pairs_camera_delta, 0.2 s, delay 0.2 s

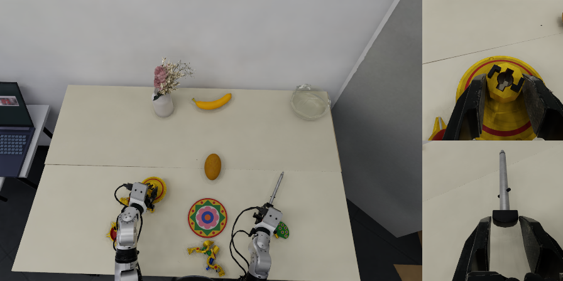R 205 241 1052, 32 -55 77, 90 44 -7, 25. L -217 171 1072, 27 -51 82, 95 27 -15, 32. Camera 1107, -2 -46 -89

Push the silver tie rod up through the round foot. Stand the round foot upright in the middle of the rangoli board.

R: position x=-13 y=+5 z=-11 rotation rx=+2.2 ry=-5.9 rz=-4.8 grip=-25 | L: position x=+9 y=+3 z=-23 rotation rx=+0.5 ry=+7.3 rz=+2.8 grip=-32
